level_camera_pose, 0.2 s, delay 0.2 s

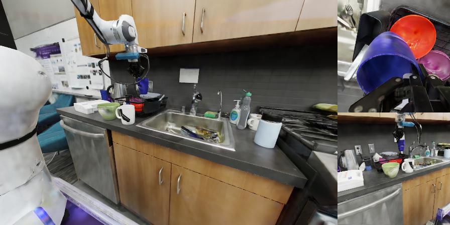R -220 1 787, 7 97 24, -97 1 23, 6. Camera 422, 1 28 96, 100 -3 0
R445500447507597524403501523006

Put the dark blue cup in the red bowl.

R435512460502598522401498517000
